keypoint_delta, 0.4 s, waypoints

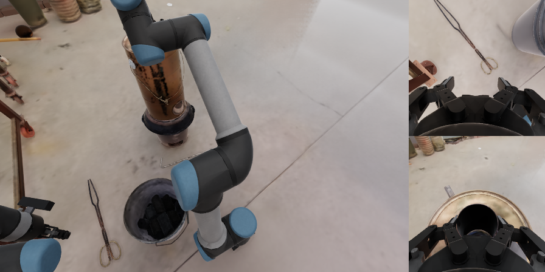R -213 339 724, -9 67 74, 99 0 13, 69. L -521 715 84, 1 100 0, 99 -1 -15, 85. Camera 1035, 0 82 58, 100 0 0

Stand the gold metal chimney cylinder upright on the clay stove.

R500504500540500505460500495 L500500500
